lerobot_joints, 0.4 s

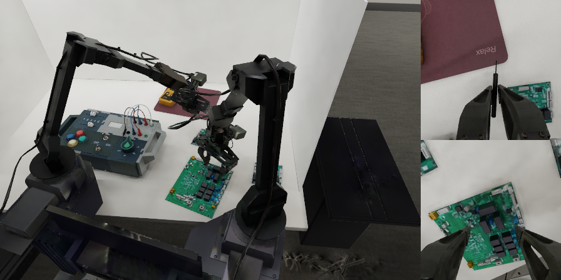R joints 37 12 47 1 31 66, 211 -120 54, -2 3 -100, -49 -87 -2, 67. L joints -35 32 8 20 30 -39, 443 27 69, 39 -7 -92, -22 -98 -1, 7. Camera -368 -282 819, 66 20 -72, 29 -96 0
{"right_j1.pos": 37.3, "right_j2.pos": 11.8, "right_j3.pos": 47.3, "right_j4.pos": 1.3, "right_j5.pos": 30.9, "right_j6.pos": 66.3, "right_grip.pos": 99, "left_j1.pos": -34.9, "left_j2.pos": 32.0, "left_j3.pos": 7.6, "left_j4.pos": 19.7, "left_j5.pos": 29.5, "left_j6.pos": -39.0, "left_grip.pos": 11}

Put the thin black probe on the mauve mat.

{"right_j1.pos": 39.8, "right_j2.pos": 11.0, "right_j3.pos": 48.6, "right_j4.pos": -3.0, "right_j5.pos": 29.7, "right_j6.pos": 63.3, "right_grip.pos": 100, "left_j1.pos": -30.1, "left_j2.pos": 38.7, "left_j3.pos": -4.7, "left_j4.pos": 13.1, "left_j5.pos": 32.3, "left_j6.pos": -27.9, "left_grip.pos": 0}
